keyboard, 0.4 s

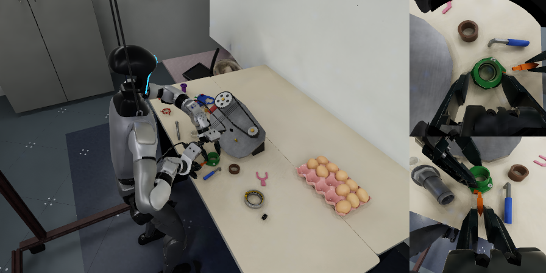R -25 838 746, 56 61 56, 70 0 -71, 9. L 32 845 809, 35 76 -55, -84 -2 -55, 55. Camera 863, 0 67 74, 100 0 0

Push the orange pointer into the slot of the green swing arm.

R> x9 L> f1 z15
